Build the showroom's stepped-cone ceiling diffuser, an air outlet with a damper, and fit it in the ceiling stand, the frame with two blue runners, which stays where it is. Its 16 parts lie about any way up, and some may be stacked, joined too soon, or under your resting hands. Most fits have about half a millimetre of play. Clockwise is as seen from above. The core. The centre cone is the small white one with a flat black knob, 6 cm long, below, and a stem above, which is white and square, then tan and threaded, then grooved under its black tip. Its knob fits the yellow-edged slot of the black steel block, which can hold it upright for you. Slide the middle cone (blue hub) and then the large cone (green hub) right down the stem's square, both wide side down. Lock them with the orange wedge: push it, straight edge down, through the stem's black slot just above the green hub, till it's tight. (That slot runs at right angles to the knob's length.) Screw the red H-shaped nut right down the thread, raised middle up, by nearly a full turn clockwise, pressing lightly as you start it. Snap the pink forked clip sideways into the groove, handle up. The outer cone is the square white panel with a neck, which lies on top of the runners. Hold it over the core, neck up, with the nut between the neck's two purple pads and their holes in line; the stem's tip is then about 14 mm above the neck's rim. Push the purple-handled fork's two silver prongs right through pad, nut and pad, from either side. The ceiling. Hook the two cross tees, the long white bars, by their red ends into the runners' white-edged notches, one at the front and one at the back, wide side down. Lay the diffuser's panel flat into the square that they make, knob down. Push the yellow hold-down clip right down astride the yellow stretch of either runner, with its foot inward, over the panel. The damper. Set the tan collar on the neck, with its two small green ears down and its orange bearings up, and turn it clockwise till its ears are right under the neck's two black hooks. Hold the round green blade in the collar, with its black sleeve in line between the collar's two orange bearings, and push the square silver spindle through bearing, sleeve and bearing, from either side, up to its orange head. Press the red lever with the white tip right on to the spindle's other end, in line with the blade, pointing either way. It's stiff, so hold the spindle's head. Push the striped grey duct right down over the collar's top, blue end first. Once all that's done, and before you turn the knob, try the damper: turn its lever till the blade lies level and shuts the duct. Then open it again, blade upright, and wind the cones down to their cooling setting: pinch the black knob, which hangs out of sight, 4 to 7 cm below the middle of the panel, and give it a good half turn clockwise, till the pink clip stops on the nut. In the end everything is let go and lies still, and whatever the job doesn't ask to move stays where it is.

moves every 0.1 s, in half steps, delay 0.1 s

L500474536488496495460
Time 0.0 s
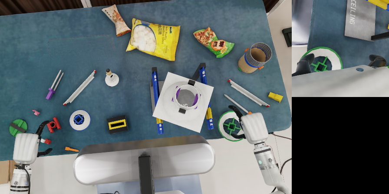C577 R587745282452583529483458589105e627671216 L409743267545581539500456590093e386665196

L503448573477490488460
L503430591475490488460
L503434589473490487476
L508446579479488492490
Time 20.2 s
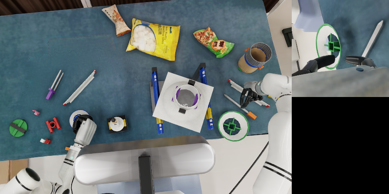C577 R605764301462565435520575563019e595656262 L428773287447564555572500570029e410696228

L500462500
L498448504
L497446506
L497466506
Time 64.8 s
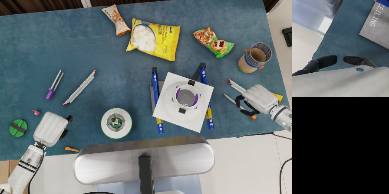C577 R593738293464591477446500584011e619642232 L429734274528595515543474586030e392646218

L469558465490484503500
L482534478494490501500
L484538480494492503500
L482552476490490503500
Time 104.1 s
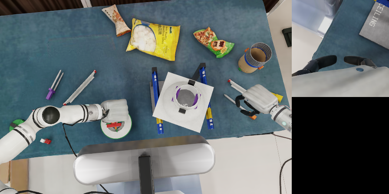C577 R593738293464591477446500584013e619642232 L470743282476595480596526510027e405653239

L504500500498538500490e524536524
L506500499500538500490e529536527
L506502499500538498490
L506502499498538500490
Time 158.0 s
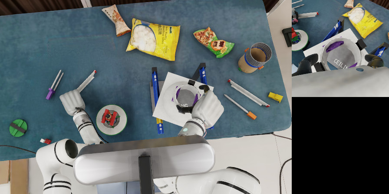C577 R538701295458577549576500565091e539610232 L426774307502598522458481589013e438685251

L466468458500530502493
L449488447498534502493
L451492451500534502493
L449496447498534502493
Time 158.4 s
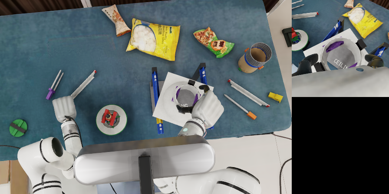C577 R538701295458577549576500565091e539610232 L419771298507597521480481596013e429680250

L455496451498534502493
L469496471500522502493
L476500476500518502493e464504480
L478500476500520500493
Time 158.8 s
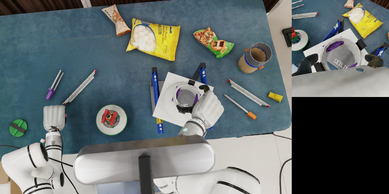C577 R538701295458577549576500565091e539610232 L412771289511598517500482598013e419680245

L471500473500518500493
L480498482502514502493
L487506491502508502493
L496512498
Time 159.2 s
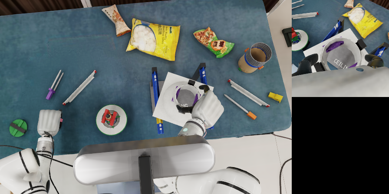C577 R538701295458577549576500565091e539610232 L408771286512598517507482598013e415682242

L500516498500504500493
L500516496
L500514498
L502514498500502500493
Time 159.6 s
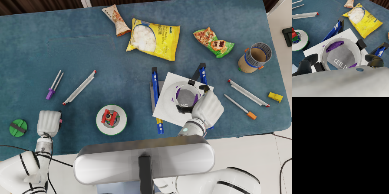C577 R538701295458577549576500565092e539610232 L408774285512598517509482598013e414684241

L500512498
L500508498
L502504500
hold
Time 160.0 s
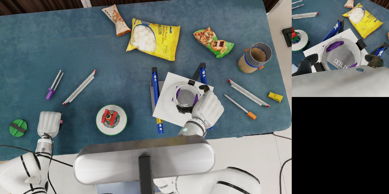C577 R538701295458577549576500565092e539610232 L407776285512598516510482598013e414686240

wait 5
L502502500
L502506500
L500508500
L498508500
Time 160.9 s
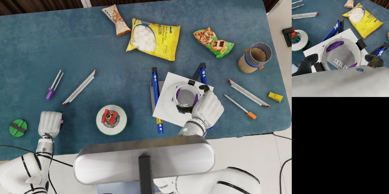C577 R538701295458577549576500565092e539610232 L408777285512598517510482598013e414686240

L498504500500500498514
L500502500500500498505
hold
hold
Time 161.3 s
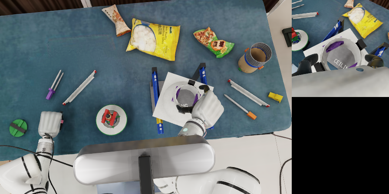C577 R538701295458577549576500565092e539610232 L408777285513598517510482598013e414687239

hold
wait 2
L500500498500500502519
L500500500500500502519
L500500500500500500511
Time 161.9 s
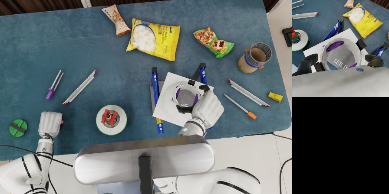C577 R538701295458577549576500565092e539610232 L408778285512598516510482598023e414687239

hold
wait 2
L500486498499500508500
L498472496498500518500
L502476502499498528500
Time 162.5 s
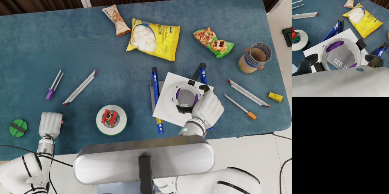C577 R538701295458577549576500565092e539610232 L407775284503599515512485598024e417686242

L503490506499496534500
L512500503499496534500
L512500501498498536500
L512500501498498536500
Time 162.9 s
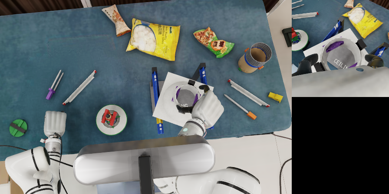C577 R538701295458577549576500565092e539610232 L407774284478597514513489599024e423686245

L512500501498498536500
L512502501498496536500
L512502501499496534500
L512502501499498534500e535526495
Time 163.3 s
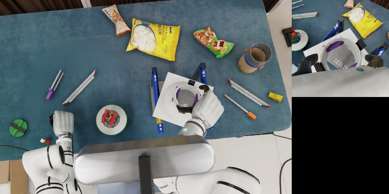C577 R538701295458577549576500565092e539610232 L408775284453587512513494599024e432691246

L510502501496498536500e531528491
L510504501498496536500
L510504501498496536500
L510504499498498520500
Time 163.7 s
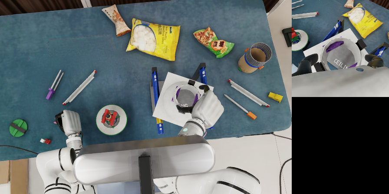C577 R538701295458577549576500565092e539610232 L409774285430570509512499599024e439696245

L508504499e500506496
Le492500497
hold
L496496502
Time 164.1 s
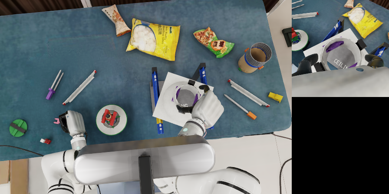C577 R538701295458577549576500565092e539610232 L410775285429570508512500599024e441698244

L498496502
hold
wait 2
L494502501
L490506503
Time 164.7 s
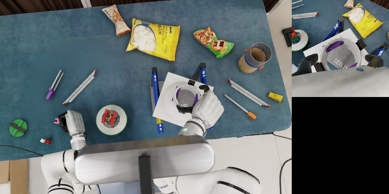C577 R538701295458577549576500565092e539610232 L410775285429569509512500599024e440698243

L488510501
L492510501
L492512499e477508490
L492512499e475508488
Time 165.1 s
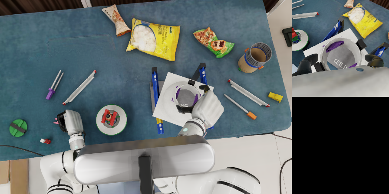C577 R538701295458577549576500565092e539610232 L408777285428569509512500599024e439699243

L490508499
L496502500
hold
L500500500500500500472
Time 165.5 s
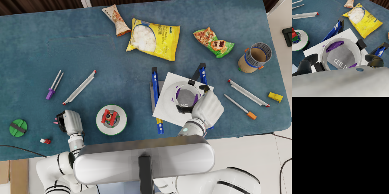C577 R538701295458577549576500565092e539610232 L407777285428569509512500599024e436699241

L500500500500500500472
L500500500500500500494
L500500500500500500494
L500500500500500500494
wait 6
L500468500
L500436500500500496494
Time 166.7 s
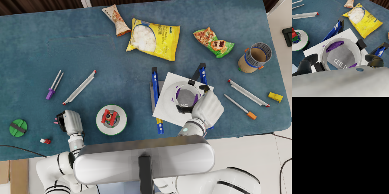C577 R538701295458577549576500565092e539610232 L407774284429570508512501599012e435694244

L507408507504500482494
L516400506505500470494
L518396506505498466494
L518398506504498464494e446386517
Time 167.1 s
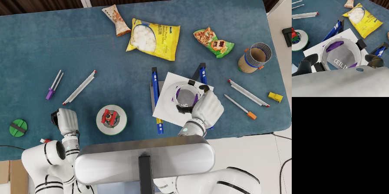C577 R538701295458577549576500565092e539610232 L411756284446584509511497599012e428676250

L520406506504498462494e443386502
L518412506504498462494
L513426513504498462494
L508434525504498462494
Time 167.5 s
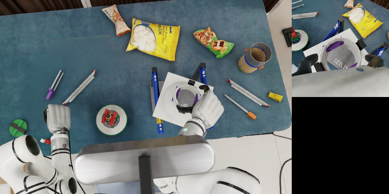C577 R538701295458577549576500565092e539610232 L415741285469595510508492599012e420657249

L501444526504498464494
L499450526504500464494
L503460514502500464494
L504466504502498464494
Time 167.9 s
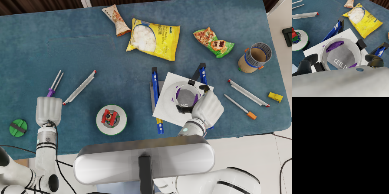C577 R538701295458577549576500565092e539610232 L417732290497599512505488599012e412639241

L511474495502498464494
L513478487502498464494
L520482484502498464494
L524484482504498464494
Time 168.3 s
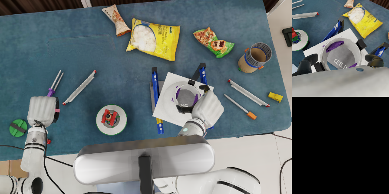C577 R538701295458577549576500565092e539610232 L422727288528595514499486599011e406632231

L530484481504498462494
L532486481502498462494
L534486483502498462494
L531486487502498464494
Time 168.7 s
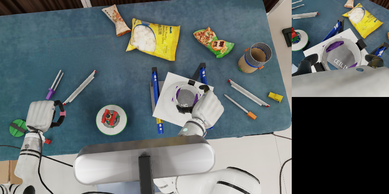C577 R538701295458577549576500565092e539610232 L429724285551585516494485599011e402632226

L527486493502498464494
L522486496502500462494
L520488496502500462494
L520490496502500464494
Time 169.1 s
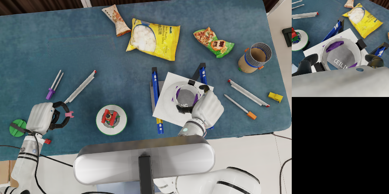C577 R538701295458577549576500565092e539610232 L434720284572567518489486598011e399635223

L522490496502498462494
L522490498502498462494
L522496496502500462494
L522500498504500462494e479554492
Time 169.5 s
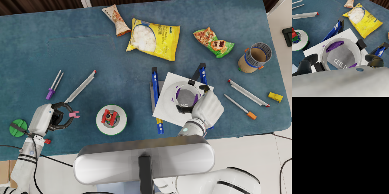C577 R538701295458577549576500565092e539610232 L439717283588544520484488598011e395642222

L524510496502498462494e479566492
L524516496502498460494
L526522497502500460494
L526528497502500462494
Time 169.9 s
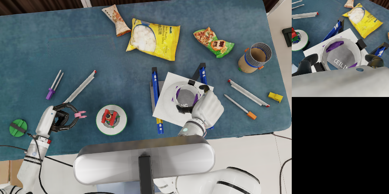C577 R538701295458577549576500565092e539610232 L443719283596517521480491598011e392656221

L526536497502498460494
L526542497502498460494
L527548495502500462494
L524546496501500468494
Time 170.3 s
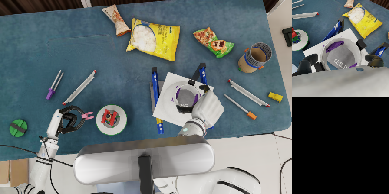C577 R538701295458577549576500565092e539610232 L447727283597489522477496597011e393674220

L522540496500498476494
L518530498502498480494
L512524497502500484494
L510520497501500488494
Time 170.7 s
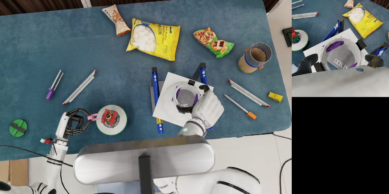C577 R538701295458577549576500565092e539610232 L450733283594475523476498597011e397687218

L508516499499500490494
L508514499499500490494
L508514499501500490494
L508514499501500490494
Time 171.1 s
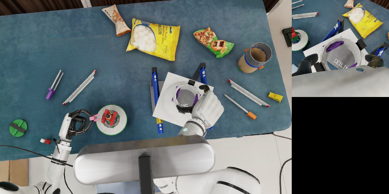C577 R538701295458577549576500565092e539610232 L452736282592469523476500597011e400692217

L508514499501500492494
L506508499
L504502498
hold
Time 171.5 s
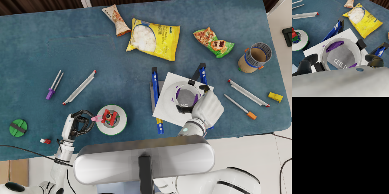C577 R538701295458577549576500565092e539610232 L453738282591466522476500597011e402696217

hold
L506500501498498500494
L510500499496496500494
L510500499494498497494
L510500501496498500494
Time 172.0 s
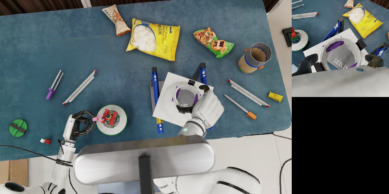C577 R538701295458577549576500565092e539610232 L454738282591466525475502597011e402695217

L512500503
L512498505
L514500505
L516502504
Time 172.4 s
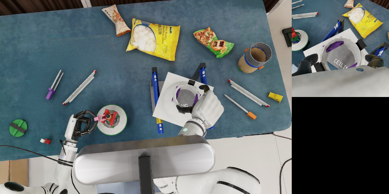C577 R538701295458577549576500565092e539610232 L456738283591467526474502596011e402695217

L518502504
L518500506
L512500503
L510502503
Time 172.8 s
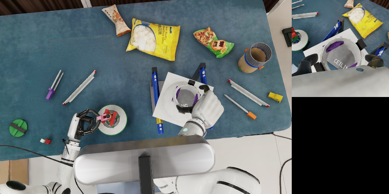C577 R538701295458577549576500565092e539610232 L458737283591467526474502596011e403696218

L512502503
L514502503
L514502503
L514502503
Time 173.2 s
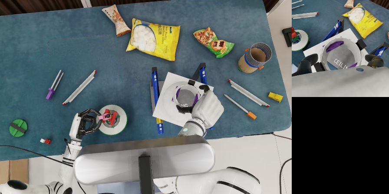C577 R538701295458577549576500565092e539610232 L460737284591466526473502596011e403696218

L514502501
L510502501
L508502501
L506502501
